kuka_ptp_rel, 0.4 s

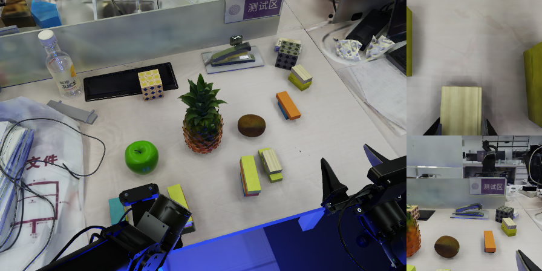R joints 1 2 1 8 -2 1, 247 -286 189, 99 7 7, 7 -100 -2, 88. L joints -50 92 49 -24 -24 -45, 264 91 21, 49 0 -87, 0 -100 0, 29. Camera 3 52 720, 56 -15 -82, -27 -96 0

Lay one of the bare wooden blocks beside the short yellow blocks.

L: PTP_REL {A1 0.04, A2 0.15, A3 -0.21, A4 0.29, A5 0.01, A6 0.04}
L: GRIP(15.0)
